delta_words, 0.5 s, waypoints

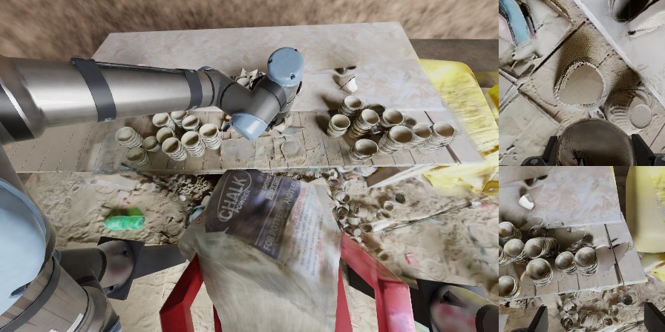R 633 159 172, 5 86 50, 99 0 -11, 87. L 78 505 420, 6 94 34, 69 -28 66, 69. Camera 584, -5 91 41, 100 6 0

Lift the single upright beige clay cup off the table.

R open 1 L right 58 up 34 near 31 tipnear 19 ccw 12 tipright 30 close 40
